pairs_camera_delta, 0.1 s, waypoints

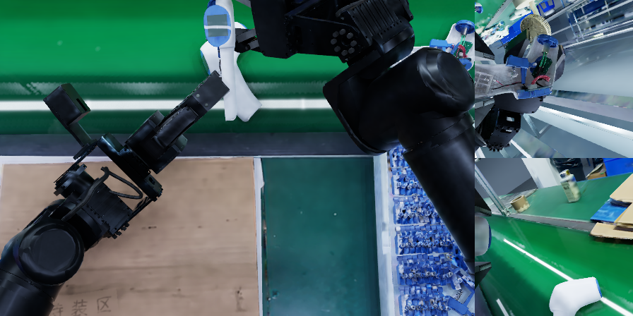R -17 -182 757, -73 -20 65, 18 86 47, 49. L -26 -86 731, 74 -67 -12, 3 20 -98, 41. Camera 841, 1 -33 -94

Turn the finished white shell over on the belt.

R: position x=+2 y=+0 z=+0 rotation rx=-0.1 ry=-0.3 rz=+0.0 grip=+19 | L: position x=+0 y=-1 z=-2 rotation rx=+0.2 ry=+0.3 rz=-0.2 grip=-20
